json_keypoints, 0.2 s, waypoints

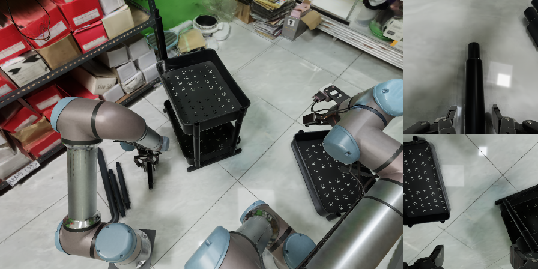R 375 -359 599, 45 1 -89, -2 100 0, 88. L 437 346 22, -42 -10 -90, -24 97 0, 48. Camera -97 14 1209, 55 3 -83, 6 -100 0
{"right": {"points": [321.6, -360.8, 706.3, 376.1, -413.2, 598.8, 374.3, -305.6, 599.3]}, "left": {"points": [486.4, 358.4, 130.6, 428.4, 379.5, 22.1, 444.6, 313.0, 22.1]}}

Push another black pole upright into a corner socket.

{"left": {"points": [486.4, 358.4, 130.7, 433.1, 360.2, 22.3, 439.9, 332.4, 22.3]}}
